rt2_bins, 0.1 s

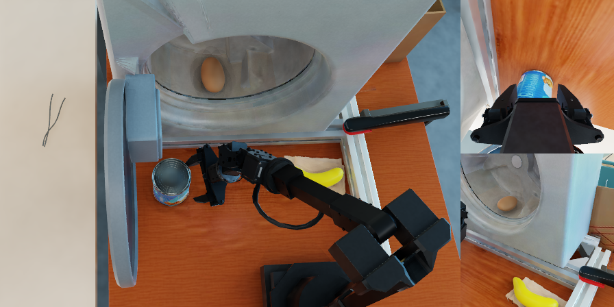R 226 189 62, 9 41 -91, -95 -23 -20, 55. Camera 3 250 817, 34 -15 -93, -6 -99 14

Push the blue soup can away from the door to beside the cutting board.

0 130 127 127 127 128 134 2
